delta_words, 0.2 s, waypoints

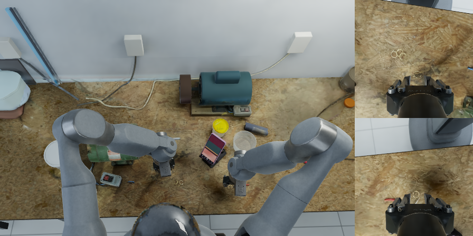R 244 1311 316, 0 100 0, -100 0 8, 35. L -51 1298 384, 1 100 0, -98 1 -18, 37. Camera 1327, 0 89 45, 100 0 0

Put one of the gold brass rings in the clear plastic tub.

R right 1 down 3 near 1 tipaway 0 open 1 L right 0 tipaway 0 open 1
